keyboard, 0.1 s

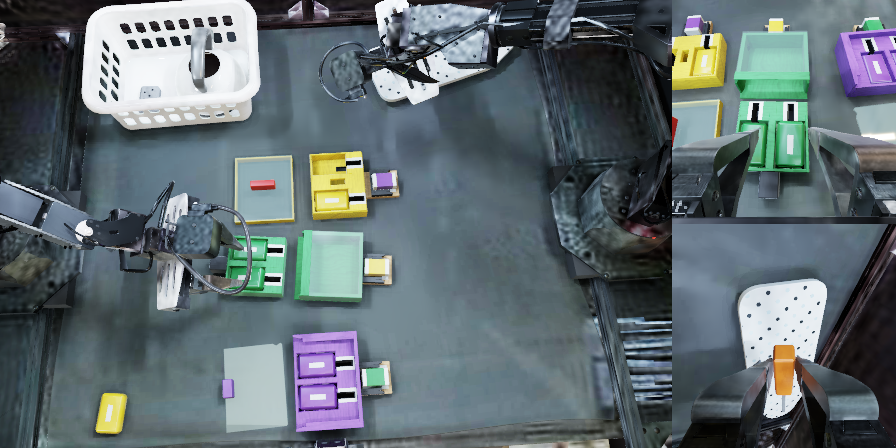R 111 724 544, 5 88 47, -36 -42 83, 16. L -143 746 212, 70 72 2, -1 3 -100, 41. Camera 831, 0 94 34, 100 0 0

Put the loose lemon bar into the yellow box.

R> d3 f5 w8 k4 e1 l5 x16 L> a12 r1 s13 e5 z20
